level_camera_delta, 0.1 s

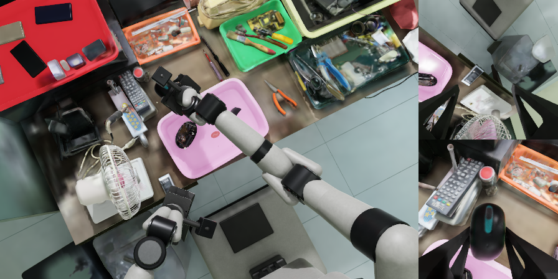R -123 1029 282, -53 77 34, 55 1 84, 55. L -92 959 -75, 2 100 -2, -33 -2 -94, 89. Camera 1102, 0 99 13, 100 0 0

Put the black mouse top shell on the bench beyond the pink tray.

R490506502502501501484 L500500500500500500501
